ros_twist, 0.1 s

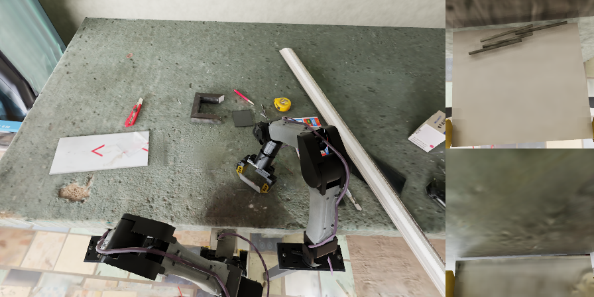R 247 -125 23, -45 33 -83, -61 -79 2, 90. L 8 -28 -6, 59 -3 -81, -6 -100 -1, 90. Camera -125 -12 835, 53 0 -84, 3 -100 2

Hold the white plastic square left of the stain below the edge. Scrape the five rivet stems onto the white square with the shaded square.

right_twist: {linear: {x: -0.022, y: 0.032, z: 0.009}, angular: {x: -0.08, y: 0.09, z: 0.11}}
right_gripper: {position: 0.075}
left_twist: {linear: {x: -0.005, y: 0.003, z: -0.007}, angular: {x: -0.01, y: 0.06, z: 0.02}}
left_gripper: {position: 0.076}
